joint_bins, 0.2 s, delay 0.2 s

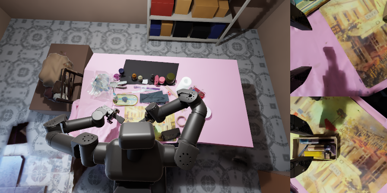R joints -96 -25 132 -129 -22 49 34, 272 -71 73, -1 0 -100, 68 74 -1, 53. L joints -42 70 -83 -138 -33 42 -72, 259 229 89, 0 -1 -100, -88 47 0, 87. Camera 45 -43 1295, 33 2 -94, 6 -100 0

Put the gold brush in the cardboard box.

125 112 133 147 145 99 141 188 128 128 128 128 128 128 128 206
